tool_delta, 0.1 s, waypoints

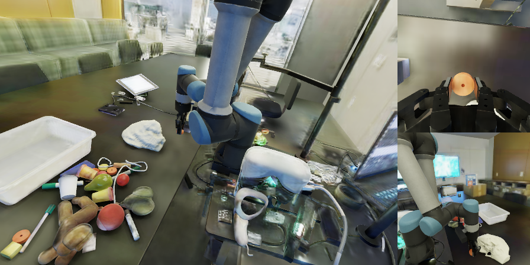R -17 501 820, 0 100 0, -20 0 -98, 33. Camera 592, 8 53 85, 99 -15 0

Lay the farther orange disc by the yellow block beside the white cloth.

R503495523500500500467
